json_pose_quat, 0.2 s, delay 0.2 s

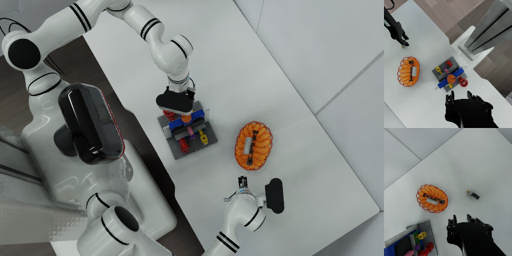R 351 -268 103, 23 23 -95, -39 -87 -30, 37. L 307 62 214, 0 -1 -100, -73 68 0, 43. Camera 144 -314 1347, 13 24 -96, 87 -49 -1
{"right": {"position": [0.351, -0.268, 0.103], "rotation": [0.137, -0.963, 0.215, -0.088], "gripper": 0.037}, "left": {"position": [0.307, 0.062, 0.214], "rotation": [0.003, 0.399, -0.917, 0.002], "gripper": 0.043}}

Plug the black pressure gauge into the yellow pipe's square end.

{"right": {"position": [0.356, -0.307, 0.090], "rotation": [0.112, -0.980, 0.083, -0.144]}, "left": {"rotation": [0.002, 0.400, -0.917, 0.002]}}
